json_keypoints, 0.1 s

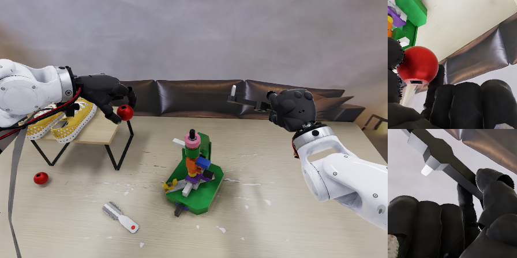R 554 -228 321, 71 30 -63, -70 19 -69, 12, tips -36 -138 192, -17 -150 189, -42 -128 96, -29 -131 86, -8 -124 83. L 546 192 311, -19 -48 -86, 93 -37 1, 43, tips -24 122 204, -15 174 190, -28 134 93, -16 135 89, 2 128 78. Camera 83 -17 686, 72 1 -69, 1 -100 -1
{"right": {"points": [468.9, -264.2, 396.8, 565.6, -231.3, 331.7, 543.3, -225.1, 309.6], "thumb": [-36.1, -138.2, 191.6], "index": [-17.2, -150.3, 189.3], "middle": [-42.2, -128.0, 96.2], "ring": [-28.7, -131.2, 86.3], "little": [-8.1, -123.9, 83.5]}, "left": {"points": [568.1, 248.6, 413.8, 575.1, 179.7, 310.9, 516.4, 203.4, 310.5], "thumb": [-24.3, 122.2, 203.7], "index": [-15.4, 174.2, 189.8], "middle": [-28.2, 133.7, 93.0], "ring": [-15.9, 135.1, 89.2], "little": [2.2, 127.8, 77.7]}}

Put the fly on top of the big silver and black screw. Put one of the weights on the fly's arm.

{"right": {"points": [467.2, -219.0, 414.6, 567.6, -172.5, 366.9, 556.6, -170.0, 350.4], "thumb": [-36.2, -138.4, 191.5], "ring": [-28.8, -131.3, 86.2]}, "left": {"points": [568.1, 248.6, 413.9, 555.0, 187.8, 310.8, 536.5, 195.3, 310.6], "thumb": [-24.6, 122.6, 203.7], "middle": [-28.4, 133.9, 92.9], "ring": [-16.0, 135.2, 89.2]}}
